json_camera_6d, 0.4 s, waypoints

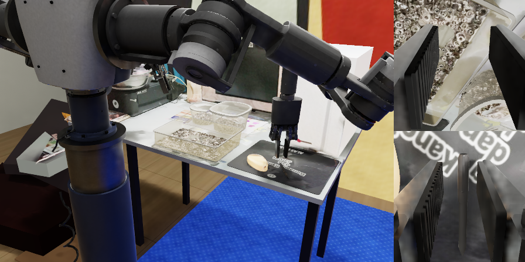R 286 74 1078, 1 92 39, 100 -3 6, 20. L -125 -172 1292, 31 89 34, 11 -39 92, 30. Camera 539, 0 -92 -39
{"right": {"position": [0.286, 0.074, 1.078], "rotation": [-0.064, -0.386, 0.920, 0.998, -0.030, 0.057], "gripper": 0.020}, "left": {"position": [-0.125, -0.172, 1.292], "rotation": [-0.944, 0.245, 0.221, 0.113, -0.387, 0.915], "gripper": 0.030}}

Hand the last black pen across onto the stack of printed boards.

{"right": {"position": [0.287, 0.112, 1.086], "rotation": [-0.058, -0.384, 0.921, 0.998, -0.027, 0.052], "gripper": 0.022}, "left": {"position": [-0.125, -0.171, 1.292], "rotation": [-0.944, 0.246, 0.220, 0.113, -0.387, 0.915], "gripper": 0.032}}
